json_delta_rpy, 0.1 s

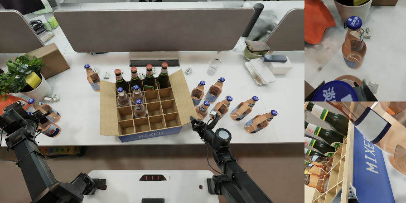R 306 -196 154, 84 49 -24, 9 -56 -82, 4. L 273 541 231, 60 45 -66, 59 -80 0, 40. Camera -8 2 896, 48 0 -87, 0 -100 0

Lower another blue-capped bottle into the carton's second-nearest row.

{"right": {"grip": 0.00}, "left": {"position": {"x": 3.1, "y": -17.2, "z": 13.5}, "rotation": {"roll": -0.3, "pitch": 0.2, "yaw": -2.5}, "grip": 0.00}}
